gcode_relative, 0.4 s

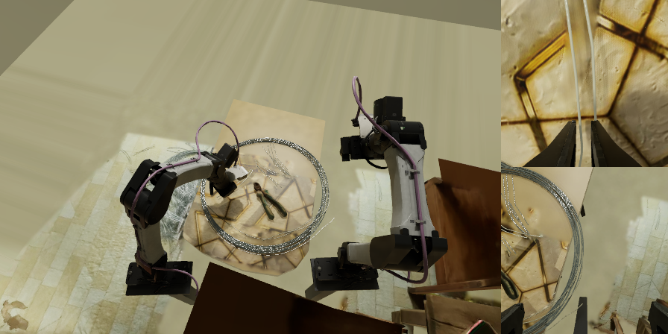R 285 -327 306, 44 3 -90, 3 -100 -1, 82. L 298 88 42, 10 -15 -98, -80 -61 1, 10. Camera -178 -7 983, 53 0 -85, -2 -100 -2

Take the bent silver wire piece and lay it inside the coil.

T1 G91 G1 X15.2 Y39.0 Z-22.0 A-0.2 B3.5 C-1.3 S75.8
T2 G91 G1 X-5.3 Y-17.6 Z19.0 A-1.9 B-2.9 C5.0 S0.0
